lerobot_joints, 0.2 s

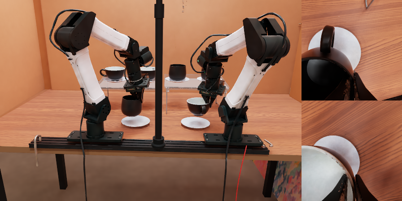R joints 20 61 38 -53 6 45, 197 -199 108, 28 -1 -96, -44 -89 -12, 8. L joints -36 71 47 -49 0 -26, 203 100 120, 23 -18 -96, -19 -97 14, 7. Camera -806 8 443, 95 5 -31, 5 -100 0
{"right_j1.pos": 20.0, "right_j2.pos": 60.7, "right_j3.pos": 38.1, "right_j4.pos": -52.6, "right_j5.pos": 5.9, "right_j6.pos": 45.5, "right_grip.pos": 9, "left_j1.pos": -36.5, "left_j2.pos": 71.3, "left_j3.pos": 47.2, "left_j4.pos": -49.2, "left_j5.pos": 0.4, "left_j6.pos": -26.4, "left_grip.pos": 7}

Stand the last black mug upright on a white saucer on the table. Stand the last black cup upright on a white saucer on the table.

{"right_j1.pos": 23.1, "right_j2.pos": 60.4, "right_j3.pos": 34.7, "right_j4.pos": -48.2, "right_j5.pos": 8.5, "right_j6.pos": 51.6, "right_grip.pos": 0, "left_j1.pos": -37.0, "left_j2.pos": 72.9, "left_j3.pos": 46.1, "left_j4.pos": -44.6, "left_j5.pos": 0.2, "left_j6.pos": -24.4, "left_grip.pos": 0}
